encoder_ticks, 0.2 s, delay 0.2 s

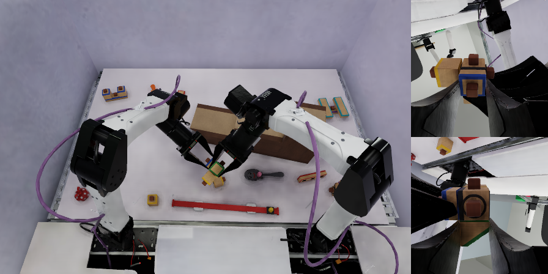R joints 42 100 89 -72 -37 81, 163 13 198, -32 50 -80, -64 -74 -21, 31. L joints -27 107 80 -75 58 -52, 193 36 178, -47 -72 -51, 66 -68 33, 31. Camera -110 32 836, 51 2 -86, 1 -100 -2
2528,3185,3059,1225,1630,2969,31,1745,3263,2954,1192,2710,1452,31

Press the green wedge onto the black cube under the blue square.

2525,3183,3063,1216,1630,2965,46,1745,3262,2949,1195,2712,1451,0
